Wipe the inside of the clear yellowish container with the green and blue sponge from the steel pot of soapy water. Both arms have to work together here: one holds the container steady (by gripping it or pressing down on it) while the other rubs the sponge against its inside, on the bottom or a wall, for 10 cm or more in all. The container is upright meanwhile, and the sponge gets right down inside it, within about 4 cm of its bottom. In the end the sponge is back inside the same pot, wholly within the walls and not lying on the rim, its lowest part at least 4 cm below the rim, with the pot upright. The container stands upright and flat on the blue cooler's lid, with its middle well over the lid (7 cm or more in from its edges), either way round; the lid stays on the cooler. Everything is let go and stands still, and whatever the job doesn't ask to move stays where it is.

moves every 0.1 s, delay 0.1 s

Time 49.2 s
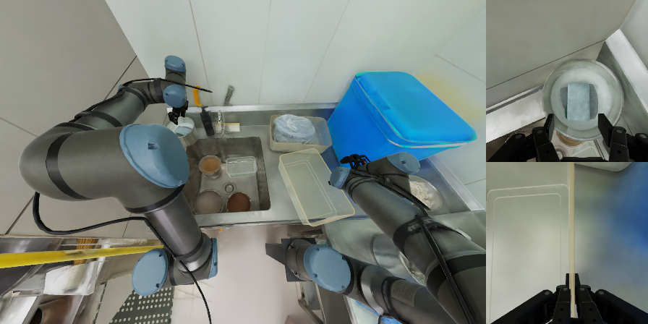C560 R615676321483597517596512525006 L406644403466594505533508594065

L515477492
L507488496
L503493499
L500497500
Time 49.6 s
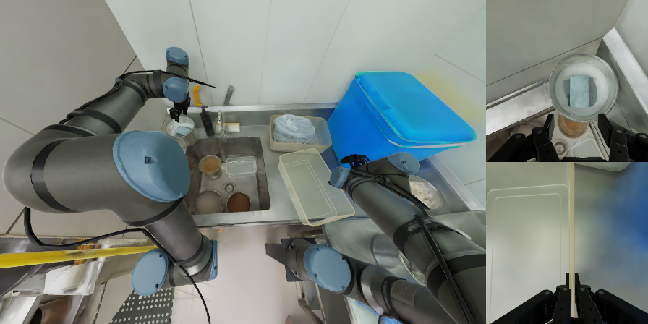C560 R615676321483597517596512525006 L411638400466594505533507594065

L500498500
L500498500
L500498500
L500498500
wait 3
R500490499
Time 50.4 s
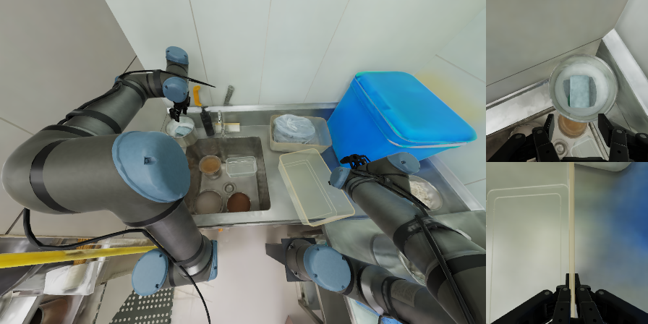C560 R615676321483597517596512525006 L411637400465594505533507594065

R500479499
R500459499
R501448499
R501437499
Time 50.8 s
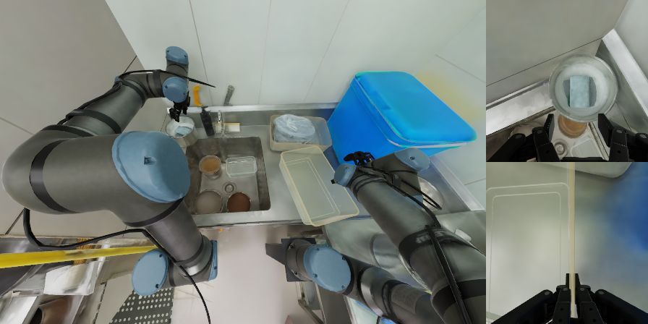C560 R615667320483597517596512525005 L411637400465594505533507594065

R501436499
R500434500500503500495
R500435500500506500495
R501435501500510500495
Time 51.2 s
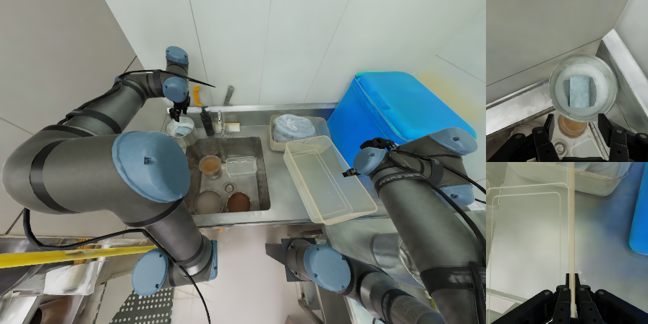C560 R615644319483597517596512523005 L411637400465594505533507594065

R500435502501512499495
R500435503501514499495
R500435503501515500495
R501435503500515500495
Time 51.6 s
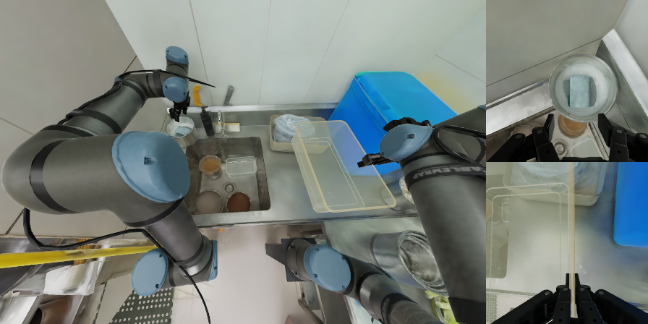C560 R616618320487597520599512506005 L411637400465594505533507594065

R501435502500515500495
R500435502500515499495
R500435502501515500495
R500435503501515500495
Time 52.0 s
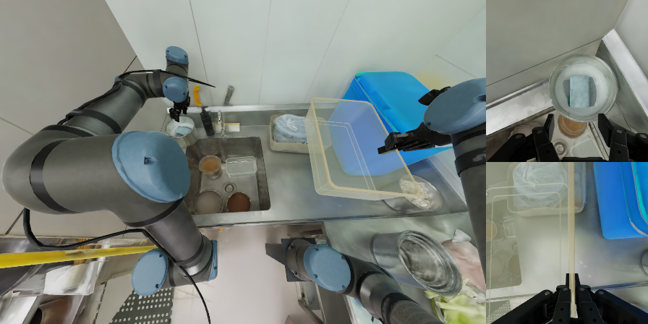C560 R616597320491597521599512489005 L411637400465594505533507594065

R500435503500515500495
R500442503500513500495
R500449503500511500495
R500472502501506500495
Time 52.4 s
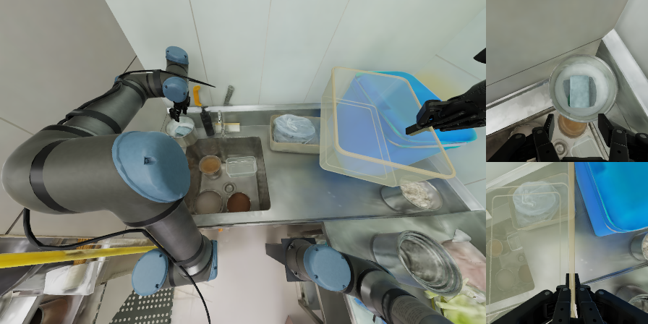C560 R616575321495597523595512471005 L411637400465594505533507594065

R500488502
hold
hold
hold
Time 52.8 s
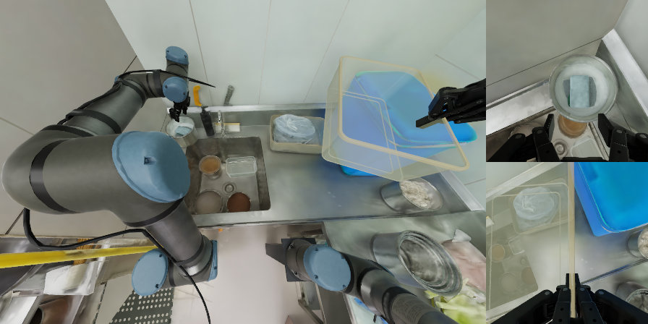C560 R616570321496597523594512468005 L411637400465594505533507594065

R503499503500502500495
R510499507499507500495
R521499513499514500495
R532499520499521500495
R543500525499527500495
R551501528499532500495
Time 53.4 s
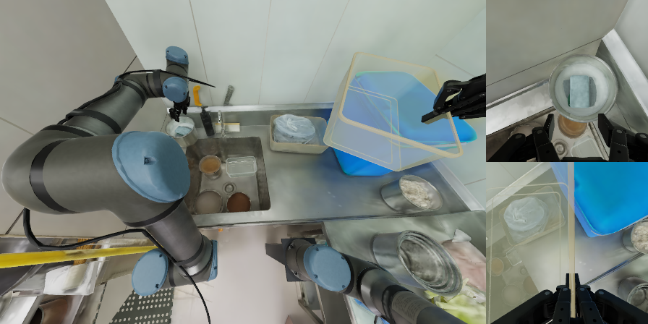C560 R626570328501598522584511447005 L411637400465594505533507594065

R558503528499535499495
R563505527499537499495
R566507525500537499495
R566509522501537500495
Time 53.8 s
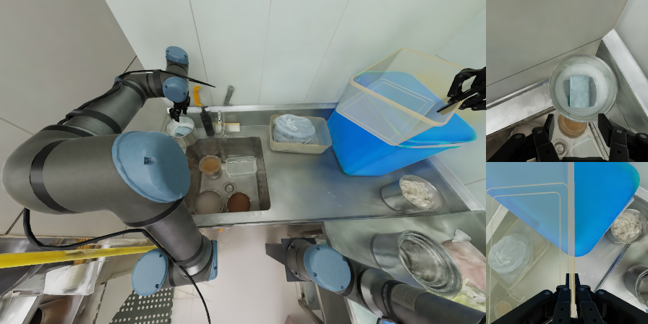C560 R645571337510598519557510418005 L411637400465594505533507594065

R563511518501534499495
R558511514501531499495
R550510510501526499495
R538508507502520499495
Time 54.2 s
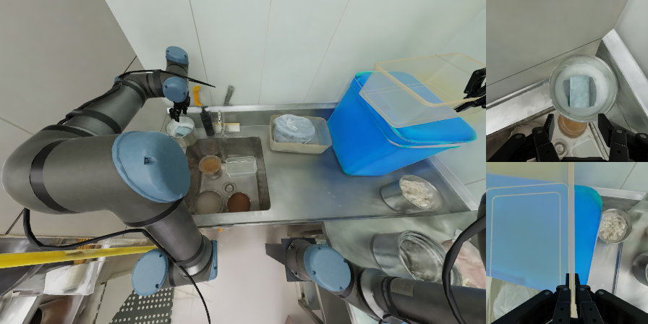C560 R667575343518597514518511402005 L411637400465594505533507594065

R524506504501512499495
R511503502501505500495
R504501501
hold
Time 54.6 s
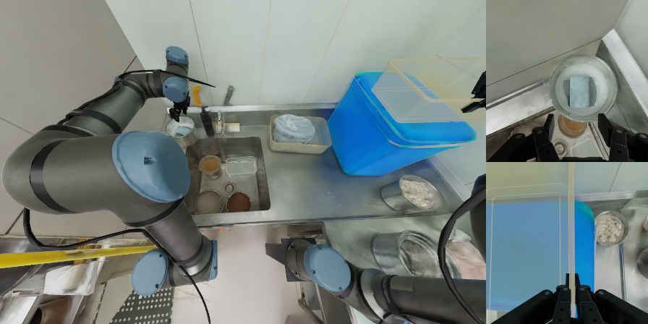C560 R675577344520597513504512401005 L411637400465594505533507594065

hold
hold
R500505500
R500510500499500499495
R500512500
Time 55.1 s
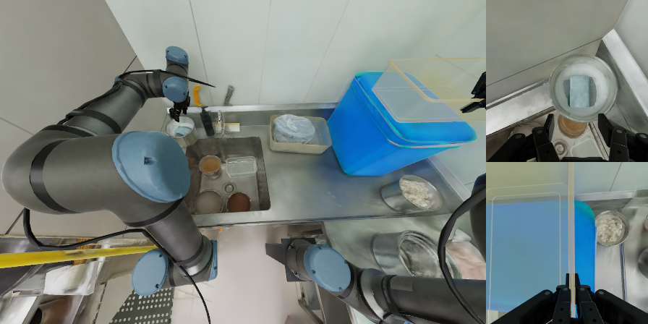C560 R676578344520597513504512401005 L411637400465594505533507594065

R500508500
R500505500
R499504499
R499502499
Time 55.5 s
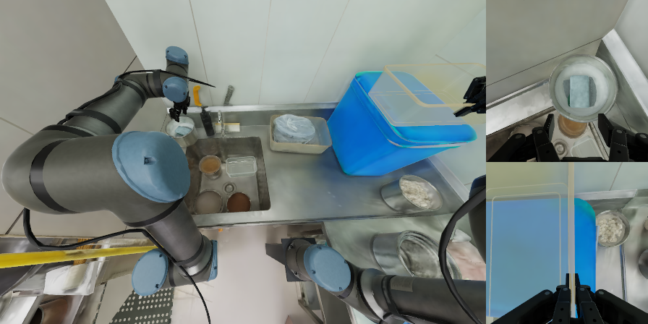C560 R676581345521597512504511401005 L411637400465594505533507594065

R499502499
R499500500500500500531
R499500499500500500531
R499499499500500500531
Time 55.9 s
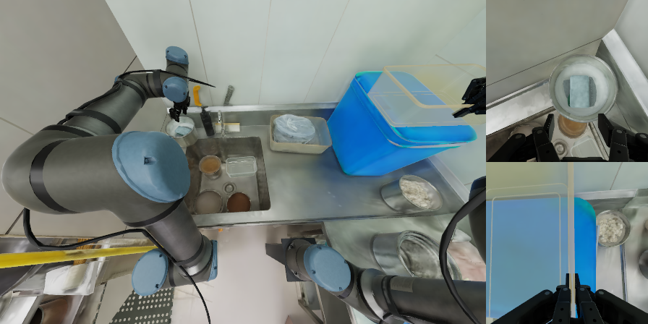C560 R676582345521597512504511401012 L411637400465594505533507594065

R500499499500501500518
R500499500500501500505
hold
R497488499
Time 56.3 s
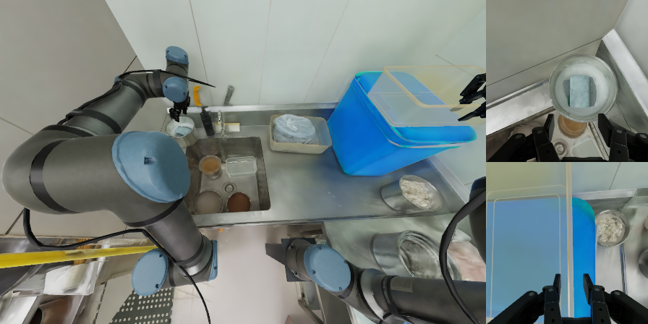C560 R676582344521597512503511401036 L411637400465594505533507594065

R494475497
R490455493
R488447490
R486445482
